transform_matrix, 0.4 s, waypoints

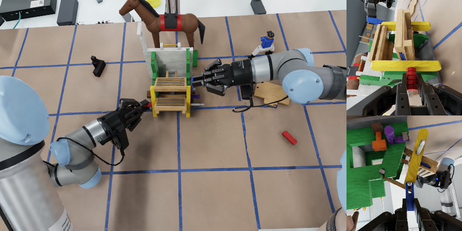R 559 -68 185, 1 97 -26, -99 4 13, 15. L 528 110 90, 61 -73 -30, -43 2 -90, 20. Camera 175 -20 791, 40 4 -91, -2 -100 -5
right matrix: -0.133 -0.991 0.006 0.559 -0.254 0.040 0.966 -0.068 -0.958 0.128 -0.258 0.185; gripper: 0.015
left matrix: -0.669 -0.427 0.608 0.528 -0.678 0.016 -0.735 0.110 0.304 -0.904 -0.300 0.090; gripper: 0.020

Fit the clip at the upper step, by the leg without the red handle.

right matrix: -0.010 -0.999 0.038 0.554 -0.261 0.040 0.965 -0.068 -0.965 -0.001 -0.261 0.186; gripper: 0.000
left matrix: -0.667 -0.439 0.603 0.528 -0.677 0.018 -0.736 0.110 0.312 -0.898 -0.309 0.090; gripper: 0.000
